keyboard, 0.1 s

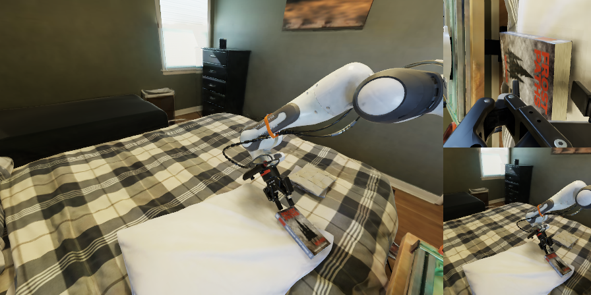R 278 533 463, 36 51 -78, -35 85 40, 61. Camera 710, 3 52 86, 100 -5 0

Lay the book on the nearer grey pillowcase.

> d1 f4 s2
